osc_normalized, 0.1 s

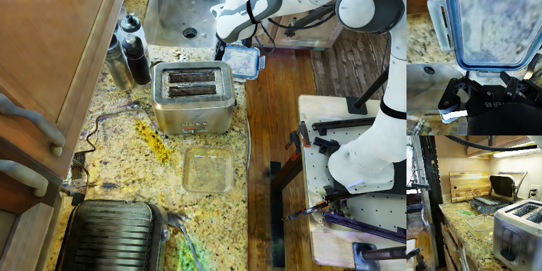R 500 -451 8, 24 -2 -97, 8 100 0, 88. Camera 494 360 850, 3 -45 -89, -100 -8 0

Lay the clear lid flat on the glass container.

[0.000, 0.000, 0.000, 0.000, 0.000, 0.000, -1.00]
